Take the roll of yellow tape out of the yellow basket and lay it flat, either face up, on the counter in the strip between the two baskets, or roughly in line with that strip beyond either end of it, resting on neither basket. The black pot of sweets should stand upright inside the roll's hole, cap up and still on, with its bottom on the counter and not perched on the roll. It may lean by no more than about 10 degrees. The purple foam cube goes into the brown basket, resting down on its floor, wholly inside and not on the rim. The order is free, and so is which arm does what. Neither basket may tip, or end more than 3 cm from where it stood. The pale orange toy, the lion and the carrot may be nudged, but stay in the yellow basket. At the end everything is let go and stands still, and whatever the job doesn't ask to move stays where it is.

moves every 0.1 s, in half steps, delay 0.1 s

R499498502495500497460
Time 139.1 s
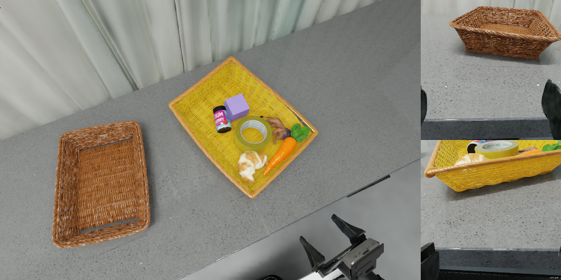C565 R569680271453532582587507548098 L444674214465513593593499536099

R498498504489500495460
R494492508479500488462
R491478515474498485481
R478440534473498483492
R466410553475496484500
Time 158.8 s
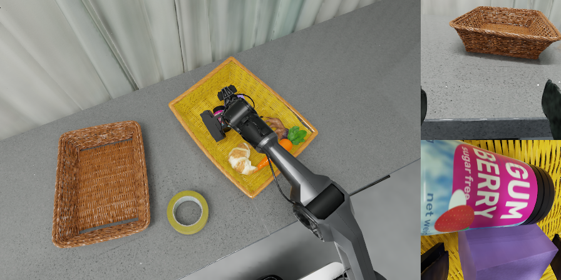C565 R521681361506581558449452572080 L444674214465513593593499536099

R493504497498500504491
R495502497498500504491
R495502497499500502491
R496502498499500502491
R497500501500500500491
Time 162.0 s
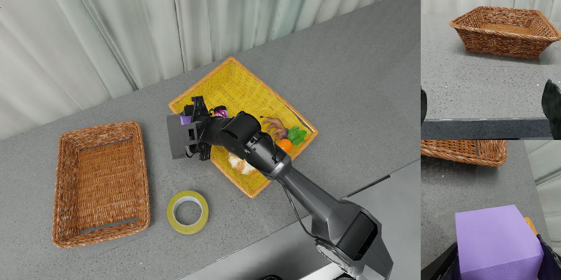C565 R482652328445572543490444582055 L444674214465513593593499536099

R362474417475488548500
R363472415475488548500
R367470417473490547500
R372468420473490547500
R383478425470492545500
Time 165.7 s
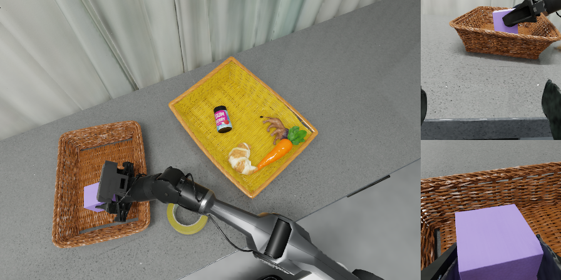C565 R430674291414552502502500600055 L444674214465513593593499536099

hold
R502506501
R502510501
R502514501
R500516500
R500514500
R499514502
R500514500498500499500
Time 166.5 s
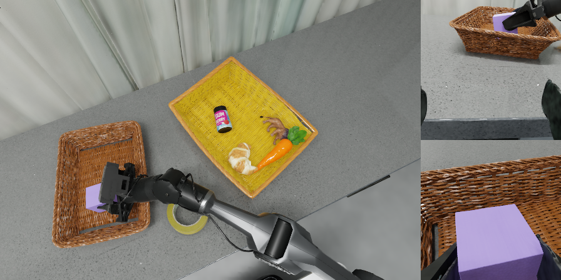C565 R430676291415552502502500600055 L444674214465513593593499536099

R500516500
R500520500499500497506
R500524500
R500528500
R500530500
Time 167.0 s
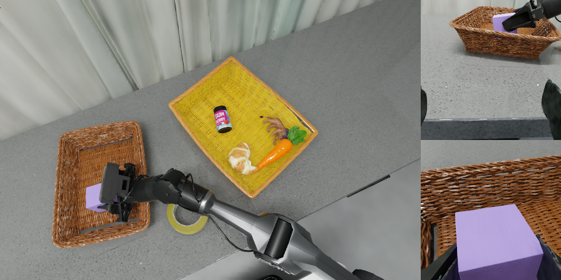C565 R430676292414551502502499600054 L444674214465513593593499536099

R501532498
R500500500500500500500
R500500500
hold
R501506498
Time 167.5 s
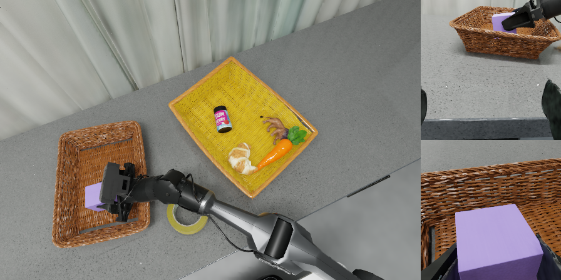C565 R430676292413550503503499600054 L444674214465513593593499536099

R501510498
R501510498
R501508498499500497531
R501508498499500497531
R501508498498500499519
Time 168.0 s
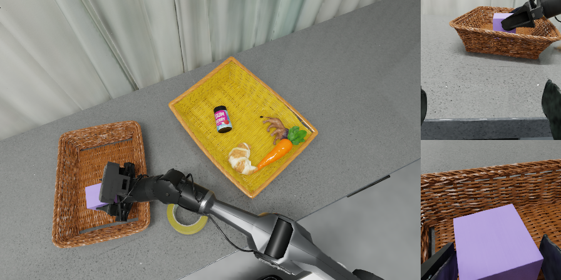C565 R430676292413550503503499600073 L444674214465513593593499536099

R501508498
R501508498
R499504497
hold
hold
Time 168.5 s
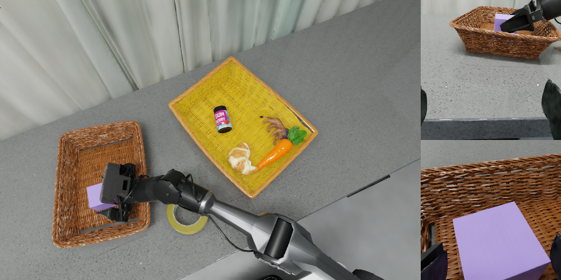C565 R430677292414551503503499600084 L444674214465513593593499536099

hold
hold
hold
hold
hold
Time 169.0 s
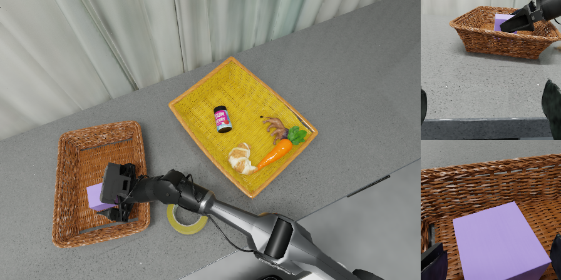C565 R430677292414551503503500600084 L444674214465513593593499536099

hold
R506482505
R514468509498504499500
R530442521494510499500
R546418533492516498500
R569416550489522495495
R586422565485528489495
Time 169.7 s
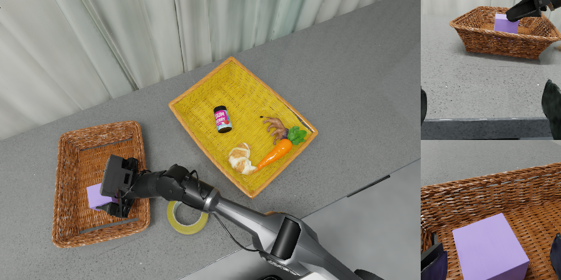C565 R434668295414550506509503600083 L444674214465513593593499536099

R598450573481534484491
R606472581480538482491
R607494582481540480491
R605508583479540479492
R605514583481540480495
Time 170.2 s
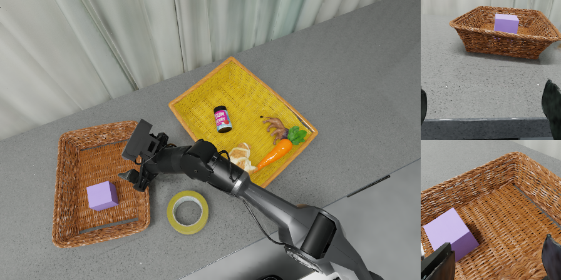C565 R453657309422559519533513594069 L444674214465513593593499536099

R605516583480542482500
R605518583482544483500
R603518582484544483500
R602520579485546484500
R602524579485546484500
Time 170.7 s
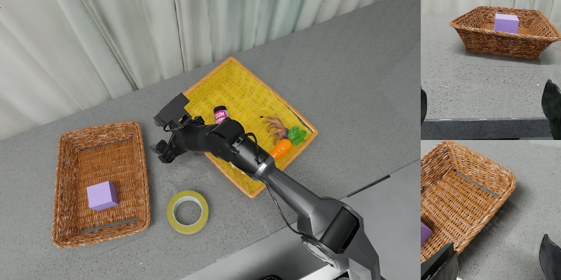C565 R473656324435569531559520578066 L444674214465513593593499536099

R600532578485546484500
R600536578487546485500
R598540577487546485500
R598544577487546485500
R592546572489544486500
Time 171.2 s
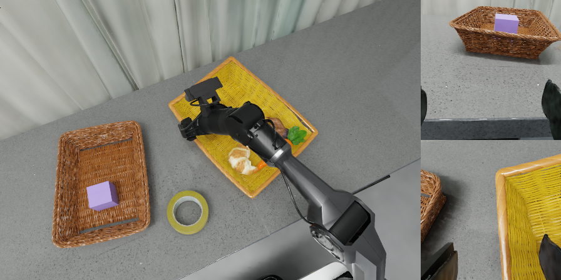C565 R491659338450577541581523554066 L444674214465513593593499536099

R585550569490542484500
R574554559492536485500
R566554553492532485500
R556548546493528486500
R552544540495524487500
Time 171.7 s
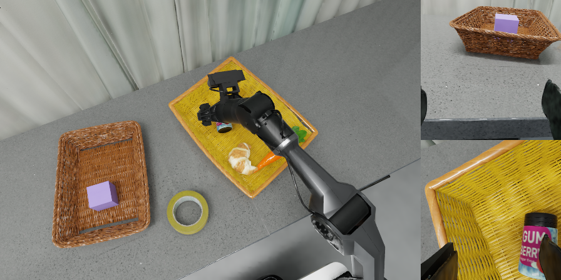C565 R505665348465582546593523530066 L444674214465513593593499536099

R542538533498518486500
R536532528500514487500
R529530523500510487500
R525526518499506488500
R521522517501504489500
